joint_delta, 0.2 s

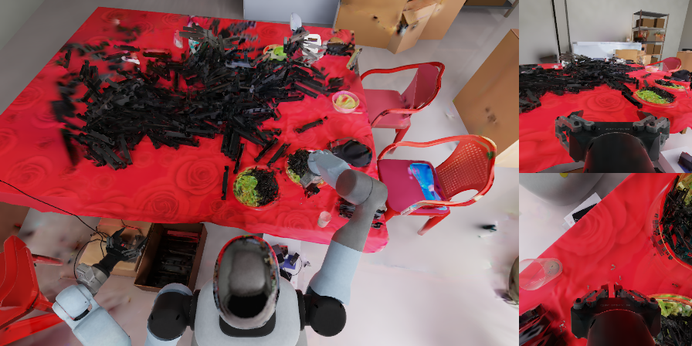R joints -117 -70 45 75 37 25 -43, 550 -282 50, -1 0 -100, 73 68 0, 12. L joints 91 -71 -102 -117 -27 30 76, 298 447 213, 89 -37 -27, -38 -92 0, 104. Camera -90 -8 1246, 55 -2 -84, 0 -100 3

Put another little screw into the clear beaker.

R454477513442500513500501
